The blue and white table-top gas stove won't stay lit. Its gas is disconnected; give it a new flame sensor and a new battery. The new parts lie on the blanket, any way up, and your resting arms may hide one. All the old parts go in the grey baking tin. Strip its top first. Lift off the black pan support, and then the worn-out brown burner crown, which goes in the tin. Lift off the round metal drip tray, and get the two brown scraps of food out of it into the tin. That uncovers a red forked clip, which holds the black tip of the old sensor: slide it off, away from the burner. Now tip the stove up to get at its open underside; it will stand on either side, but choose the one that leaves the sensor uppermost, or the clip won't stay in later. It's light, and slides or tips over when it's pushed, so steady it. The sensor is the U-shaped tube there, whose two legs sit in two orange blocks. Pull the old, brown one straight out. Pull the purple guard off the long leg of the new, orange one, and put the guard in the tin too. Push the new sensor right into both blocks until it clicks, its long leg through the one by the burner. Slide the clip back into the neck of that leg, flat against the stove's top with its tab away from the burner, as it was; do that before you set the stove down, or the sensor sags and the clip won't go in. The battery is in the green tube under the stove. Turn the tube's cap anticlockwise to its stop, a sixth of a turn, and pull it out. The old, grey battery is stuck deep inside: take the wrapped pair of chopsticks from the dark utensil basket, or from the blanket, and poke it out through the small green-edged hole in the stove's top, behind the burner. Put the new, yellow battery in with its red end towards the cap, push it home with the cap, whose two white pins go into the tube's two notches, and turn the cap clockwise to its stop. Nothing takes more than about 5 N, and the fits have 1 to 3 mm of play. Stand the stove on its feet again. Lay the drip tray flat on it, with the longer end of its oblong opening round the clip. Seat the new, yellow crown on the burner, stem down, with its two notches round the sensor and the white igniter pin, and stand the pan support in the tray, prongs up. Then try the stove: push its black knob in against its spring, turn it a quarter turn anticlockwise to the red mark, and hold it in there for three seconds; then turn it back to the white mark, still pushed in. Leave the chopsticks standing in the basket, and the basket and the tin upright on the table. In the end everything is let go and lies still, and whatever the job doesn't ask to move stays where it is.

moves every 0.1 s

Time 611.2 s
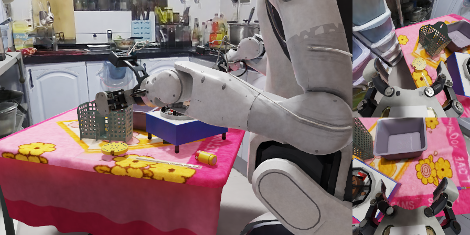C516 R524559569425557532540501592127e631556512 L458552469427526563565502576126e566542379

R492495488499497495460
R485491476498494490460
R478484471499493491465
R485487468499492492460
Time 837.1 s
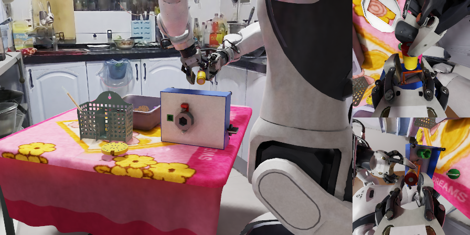C516 R526546552441533427505592538034e629487579 L528552546541585533590467472049e503467453

hold
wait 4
L493488494
L487475489501500500500
L486476492
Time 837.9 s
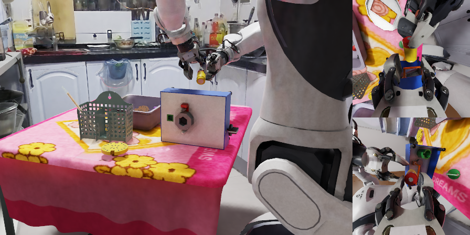C516 R526546552440533427504592538034e629487579 L525546543541585533590467472049e501464449

L488482485506499500500
L488484476510499500500
L488489478507499500500
R495514500495504502490 L492493478507499500506e483499464
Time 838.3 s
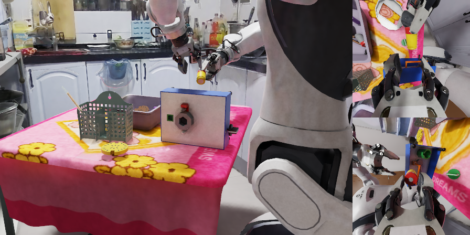C516 R525546552439531427503593537034e628488579 L520540536540581543591471469050e494458436

R489527501491507503490 L491493475511498500506e480502455
R490536501490506500490 L491493474512498498500
R490537501490506500490 L493494472511499499505
R489537501489507501490 L491494471512498500500
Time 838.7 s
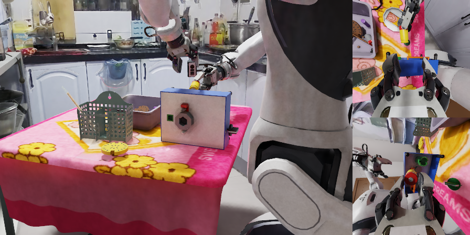C516 R520557552431517430502597522034e619495578 L515537526539572558592477467057e488459418

R490536500490507501490 L490494472511498500500
R490537500490507501490 L490498472511498499500
R488537501489507502490 L490500473512498499500e497517454
R490536500491506501490 L491504473510498498500e499520457
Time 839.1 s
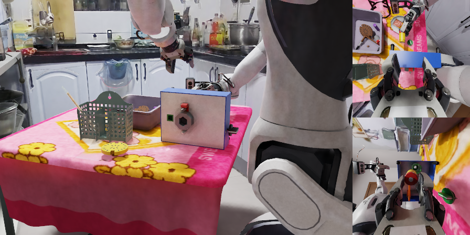C516 R515570553424504436500600507034e611508574 L510536515537561570593484466058e486463400

R489527488494504500490e491532486 L491509474512499498510
R486517476496503501490e495522489 L489516473513500498510
R486508476496502501490 L491519474510499497506
R495505485 L492524478510499498506
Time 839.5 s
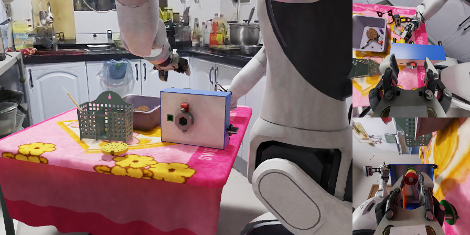C516 R510577546421500438499600501034e607517570 L506540506538546580592489463068e487471387

R500502496 L494529480512499498506
L494529482510499497500
Re507507498 L497532488510499497500
Re509508498 L499536493512499498500
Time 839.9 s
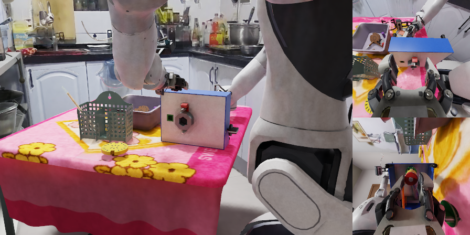C516 R510577545422500438499600501034e608518569 L504550501538529588592495461072e488481385

R499500502 L502536493509500498500e502534505
L503536496509500497500e504537508
L503534500511499497500
L505535499509499498500
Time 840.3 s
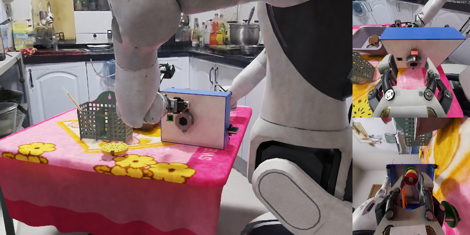C516 R510577545421500438499600501034e609519569 L506563500539514591592498461072e489494389

L502523499505500499500
Re507506498 L502519499505500499500
Re508507497 L502517500506500499500
R500499503 L503519499504500499500
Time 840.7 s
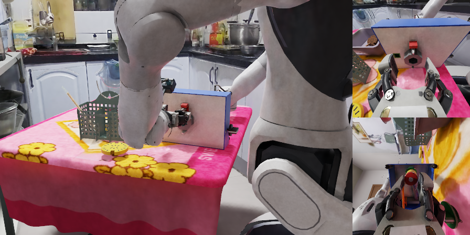C516 R509577545421500438499600501034e611521568 L507570500539506592592501461072e491502394

R501500502 L501515500504500499500
L501512500503500499500
L502511499502500499500
L502508499502500500500
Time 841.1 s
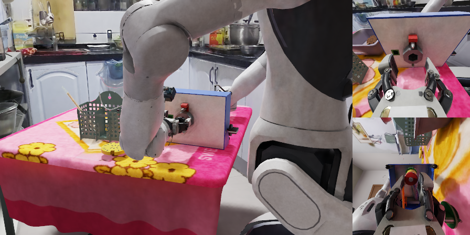C516 R509577545421500438499600501034e611521568 L507574500539502592592501461072e493507397

L502508500502500500500
Re506505498 L501508500503500499500
Re507506497 L501508500
R499498502 L502506499
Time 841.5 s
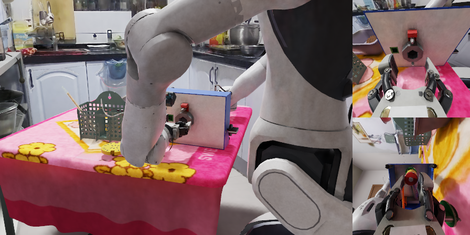C516 R510577545421500438500600501034e612522567 L507577500539499592592502461072e494511399

L501502499
hold
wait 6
L505500506501499500500
L508500510
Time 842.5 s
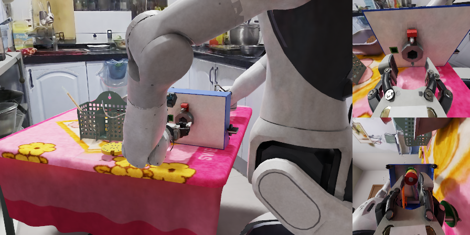C516 R510577545421500438499600501034e612522567 L508577501539498592592502462072e495511399

L510500511500499499500
L505500506
L504500505
L503500507
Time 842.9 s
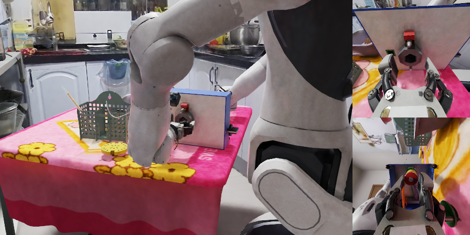C516 R510577545421500438499600501034e612522567 L510577504538498593593502462072e495512401

L503500508
L502500507
L502501507
L502501506
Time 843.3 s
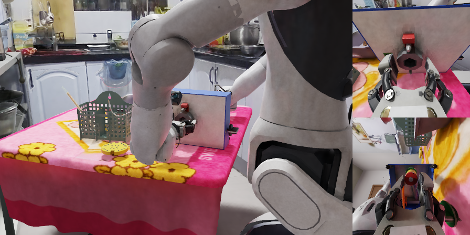C516 R510577545421500438499600501034e612522567 L512577507538498592592502462072e495513402

L501500504500499500460
L499500501500499501460
L501501500500500500460
L500501500500500500460
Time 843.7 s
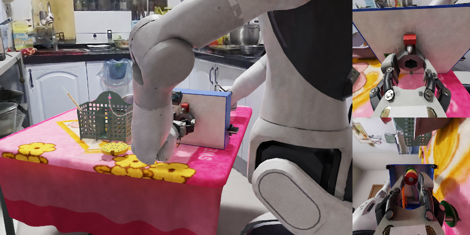C516 R510577545421500438499600501034e612523567 L511577507537498593593502463061e496513403

L500500500500500500460
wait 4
R499501498498498501490
R498503496495495502490
R496504496496495502490
